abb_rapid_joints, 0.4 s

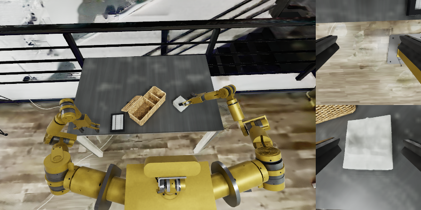R joints -53 57 77 -85 56 83 -9, 590 -185 67, 33 51 -79, 63 -74 -21, 91. L joints 35 49 -62 -114 -78 135 -68, 341 484 111, -2 1 -100, -3 -100 -1, 91. Camera -94 43 1217, 50 -2 -87, -3 -100 0
T_ROB_R: MoveAbsJ [-53.3,57.3,77.1,-85.0,56.1,83.5,-9.0], vmax, fine, tool0;
T_ROB_R: g_MoveTo 91.0;
T_ROB_L: MoveAbsJ [34.7,49.5,-62.0,-114.3,-77.6,134.9,-68.5], vmax, fine, tool0;
T_ROB_L: g_MoveTo 91.0;

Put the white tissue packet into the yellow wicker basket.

T_ROB_R: MoveAbsJ [-53.6,60.2,74.0,-85.4,50.0,81.2,-8.3], vmax, fine, tool0;
